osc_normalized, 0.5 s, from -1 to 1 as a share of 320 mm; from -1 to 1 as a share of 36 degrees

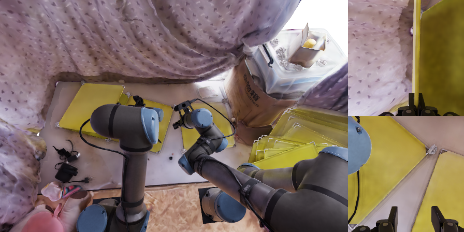R 428 -125 217, 36 16 -92, 40 -92 0, 46. L 571 274 157, 34 91 -25, -9 -24 -97, 5. Camera 64 -7 1098, 41 -8 -91, -9 -99 5

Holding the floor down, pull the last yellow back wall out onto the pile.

[0.000, 0.000, 0.000, 0.000, 0.000, 0.000, -0.05, 0.023, 0.019, -0.070, -0.087, 0.040, -0.002, 0.48]
